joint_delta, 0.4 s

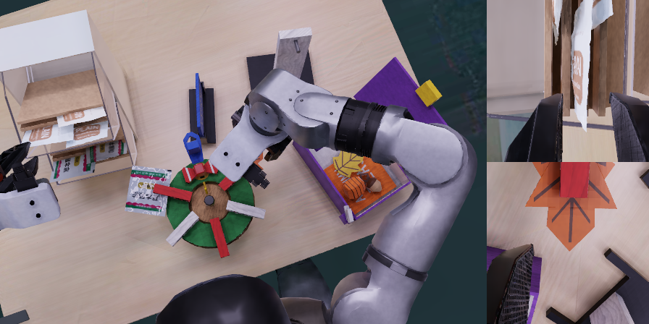R joints -112 -67 103 -12 33 17 63, 267 -107 157, -1 17 -98, 87 48 8, 50. L joints -40 91 -20 -8 -19 -4 -50, 334 181 239, 62 -48 -62, -67 8 -74, 20. Camera 93 -26 968, 19 -7 -98, -34 -94 0

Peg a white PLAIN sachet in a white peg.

R528487517473495517457495 L424406444535592535496492
